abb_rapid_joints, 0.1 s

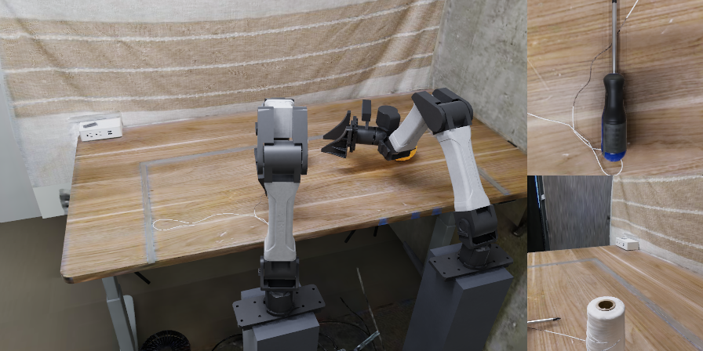R joints 4 130 67 63 -59 0, 505 -65 86, 44 90 1, 90 -44 2, 74. L joints -17 92 72 -55 -2 -7, 289 164 101, 26 -4 -97, -15 -99 1, 55. Camera -654 472 832, 79 -23 -57, -28 -96 0
T_ROB_R: MoveAbsJ [4.2,129.7,67.5,63.4,-59.4,-0.2], vmax, fine, tool0;
T_ROB_R: g_MoveTo 74.0;
T_ROB_L: MoveAbsJ [-16.5,92.1,71.8,-54.7,-1.6,-7.3], vmax, fine, tool0;
T_ROB_L: g_MoveTo 55.5;

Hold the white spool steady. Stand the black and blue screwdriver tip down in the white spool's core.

T_ROB_R: MoveAbsJ [4.7,131.9,67.3,64.2,-60.4,-0.2], vmax, fine, tool0;
T_ROB_L: g_MoveTo 56.9;
